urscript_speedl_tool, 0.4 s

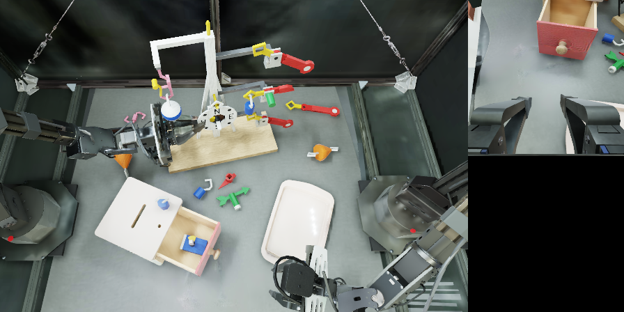R 97 711 36, -70 70 15, 20 0 98, 35. L -72 655 385, 97 2 25, 25 -1 -97, 3. Camera 821, 1 91 42, 100 -1 0

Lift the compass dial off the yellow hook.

speedl(in_tool([0.000, 0.000, 0.000, 0.00, 0.00, 0.00]), a=5) # right
rq_move(113) # right
speedl(in_tool([0.000, 0.012, 0.000, 0.01, -0.01, -0.01]), a=5) # left
rq_move(255) # left
